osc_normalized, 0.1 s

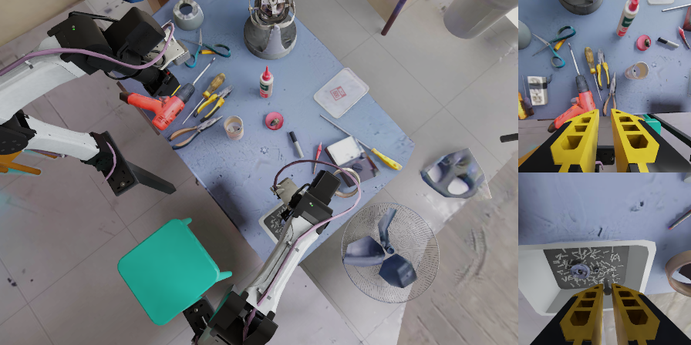R 403 -158 81, 7 2 -100, 99 8 7, 10. L 298 296 233, 37 -3 -93, 11 -99 8, 15. Camera 279 -132 903, 11 16 -98, 83 -56 0

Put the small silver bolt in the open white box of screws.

[-0.002, -0.001, -0.017, -0.007, 0.008, 0.002, 0.89, 0.000, 0.000, 0.000, 0.000, 0.000, 0.000, 0.68]
